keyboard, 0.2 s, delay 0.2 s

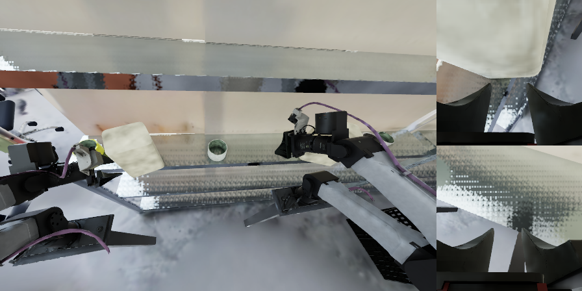R 300 474 319, -39 72 58, 89 14 43, 42. L -341 515 235, 70 45 55, 49 24 -84, 53. Camera 557, 7 82 57, 100 -8 0

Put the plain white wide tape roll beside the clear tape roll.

R> a57 r8 w18 i3 q4 j1
